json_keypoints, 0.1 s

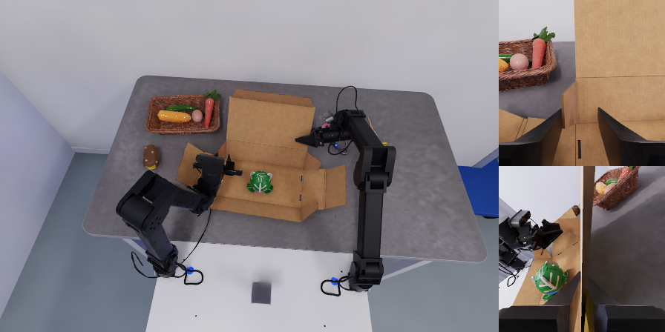R 463 -109 103, -8 96 -25, 79 -9 -61, 3. L 385 162 81, 93 -13 -33, -13 -99 1, 38. Camera -160 45 957, 50 2 -86, 7 -100 2
{"right": {"points": [472.4, -225.2, 133.4, 454.0, -108.4, 110.1, 471.8, -110.5, 96.3]}, "left": {"points": [273.1, 177.3, 120.7, 381.3, 133.5, 80.7, 388.9, 190.7, 80.4]}}

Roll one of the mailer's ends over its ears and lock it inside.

{"right": {"points": [476.0, -222.7, 137.0, 459.6, -105.6, 114.3, 475.8, -107.3, 102.8]}, "left": {"points": [265.8, 188.1, 148.8, 375.7, 146.2, 110.6, 381.9, 205.5, 109.9]}}
